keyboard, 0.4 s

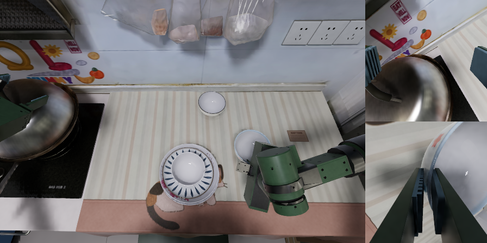R 202 581 173, 12 87 49, 20 -50 84, 8. L -375 346 279, 4 61 79, 84 41 -36, 86. Camera 718, -1 87 49, 100 1 0

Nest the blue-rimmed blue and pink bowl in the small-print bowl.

R> a97 r18 s15 q33 l1 x8
